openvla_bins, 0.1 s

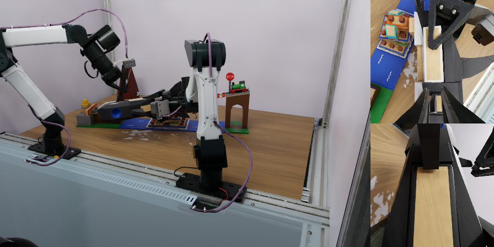R -144 -65 1161, -97 3 23, -9 -96 -25, 63. L -226 -126 1121, 55 72 42, 27 33 -91, 14. Camera 503, 0 -93 -37

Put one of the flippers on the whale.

128 128 128 128 128 128 145 128 127 128 128 128 128 37
